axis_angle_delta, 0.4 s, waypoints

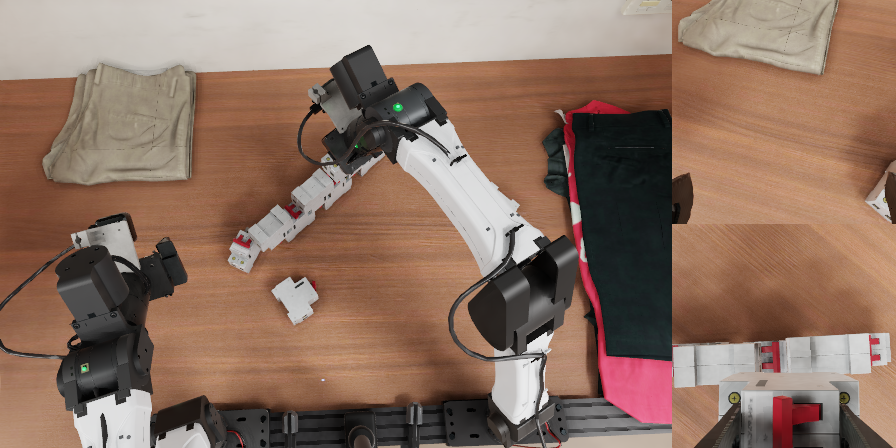R 436 2 202, 37 28 -89, 63 -78 1, 43. L 261 322 212, 75 20 -63, 27 -96 0, 91. Camera 28 24 904, 36 0 -93, -4 -100 -1

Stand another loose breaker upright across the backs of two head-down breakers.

right position: -0.4 1.0 0.8; rotation: 0.70 -0.18 0.69 2.5; gripper: 3.2
left position: -0.5 -0.1 -1.2; rotation: -0.26 0.91 0.33 1.8; gripper: 9.1
